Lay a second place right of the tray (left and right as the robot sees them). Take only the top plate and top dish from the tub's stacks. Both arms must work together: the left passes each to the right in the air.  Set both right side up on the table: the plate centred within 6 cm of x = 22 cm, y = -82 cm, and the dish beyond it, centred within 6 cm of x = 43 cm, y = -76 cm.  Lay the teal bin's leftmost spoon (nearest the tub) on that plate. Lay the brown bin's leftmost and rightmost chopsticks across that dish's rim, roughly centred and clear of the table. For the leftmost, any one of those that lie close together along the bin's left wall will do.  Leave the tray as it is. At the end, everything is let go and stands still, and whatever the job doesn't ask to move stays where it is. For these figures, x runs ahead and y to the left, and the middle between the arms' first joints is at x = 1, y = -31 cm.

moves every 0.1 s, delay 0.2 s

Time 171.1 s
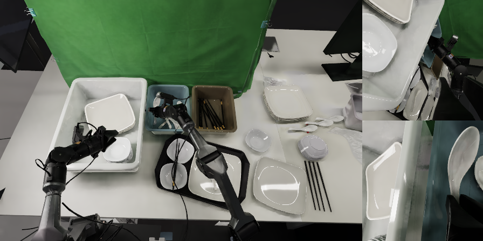C558 R470741415449574544585551513014 L438695356551551569537414537029

R502464509508502505490
R501468509507502504490
R501479507505501503490
R500490503
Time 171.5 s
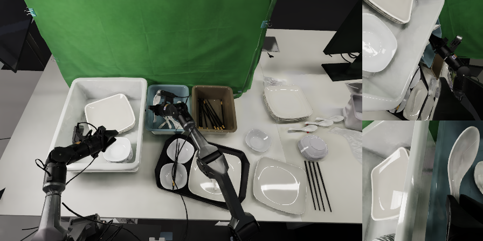C558 R470734417447571548584553514014 L438695356551551569537414537029

R500498501
hold
R500502500
R500502500
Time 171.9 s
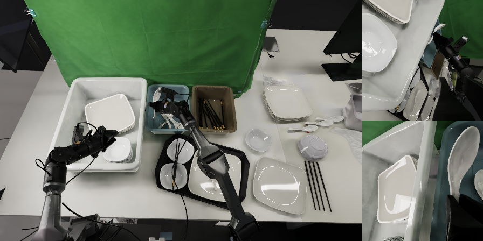C558 R470731418447569550583554515014 L438695356551551569537414537029

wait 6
R514501505499501498490
R528501510499502497490
R548500515498504496490
R562498517498505495490
R569494515498505495490
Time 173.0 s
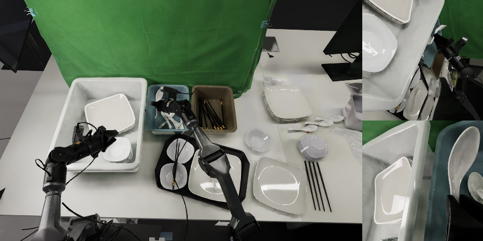C558 R478732421450570550585551513013 L438695356551551569537415537029

R570493512498505495490
R569494507497504495490
R568495503496504496490
R568496498496504496490
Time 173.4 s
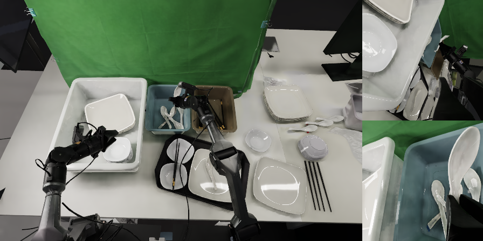C558 R502730426457574552588546507013 L438695356551551569537415537029

R568496495496504496490
R568496491496504496490
R567496488496504497490
R567496483496504497490
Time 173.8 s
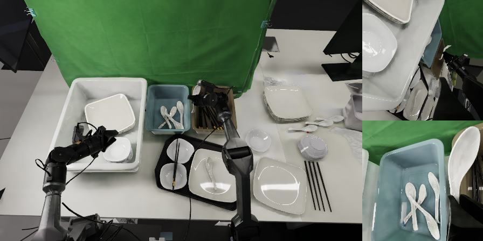C558 R527729426464578552591542500013 L438695356551551569537415537029

R566496480496504498490
R564497476496504498490
R563497473496504498490
R561497468496504499490
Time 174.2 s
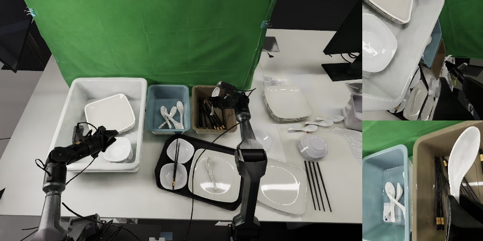C558 R550727421470581551592539493013 L438695356551551569537415537029

R560497465496504499490
R557498460496504500490
R555498457496504500490
R551499453496505501490
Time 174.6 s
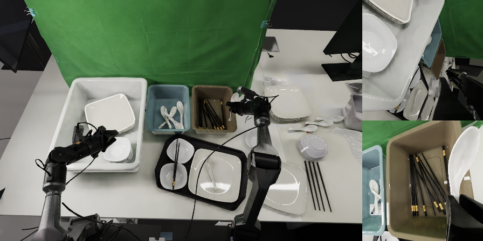C558 R572726410475583550592536486013 L438695356551551569537415537029

R548499451496505501490
R544500447497505502490
R541500444497505502490
R536501440498505502490
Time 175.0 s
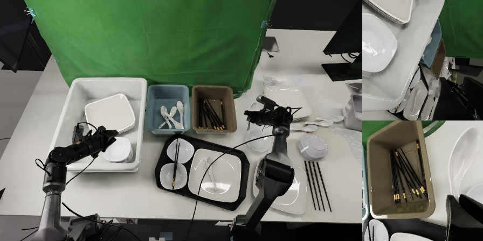C558 R591725394478584549591536478013 L438695356551551569537415537029

R532502438498505503490
R526503436499505503490
R522504434499505504490
R514505432500506504490
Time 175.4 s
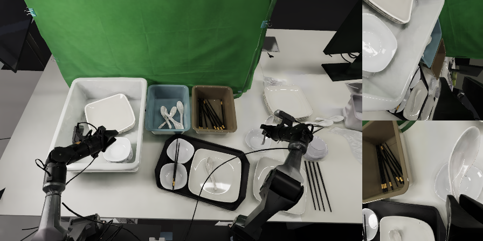C558 R605725374481585550589536471013 L438695356551551569537415537029

R509506430501506504490
R501508430502507505490
R496510431503507505490
R496519439504507504490
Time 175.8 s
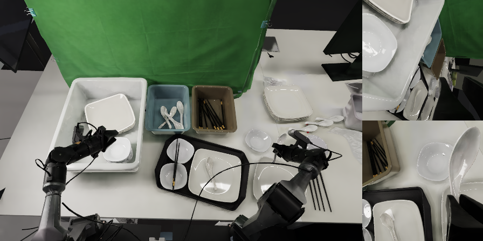C558 R611726351485584552585538463013 L438695356551551569537415537029

R498527445504506503490
R507536459503503503490
R515540469503501502490
R519540479
